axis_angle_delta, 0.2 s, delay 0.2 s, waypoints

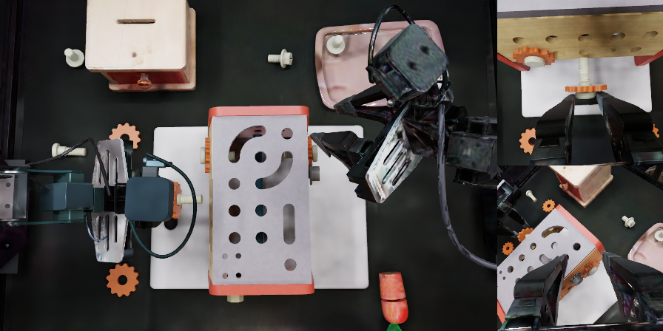R 106 -86 230, 31 65 -70, 76 -61 -23, 44. L 22 130 103, 3 -54 -84, -100 -3 -1, 23. Camera 1 4 698, 12 1 -99, 0 -100 -1

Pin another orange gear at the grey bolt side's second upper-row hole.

right position: 2.9 -3.9 -4.1; rotation: -0.59 0.19 -0.79 14.9; gripper: 4.3
left position: -0.1 0.2 -0.6; rotation: 0.97 0.24 0.02 0.8; gripper: 0.0
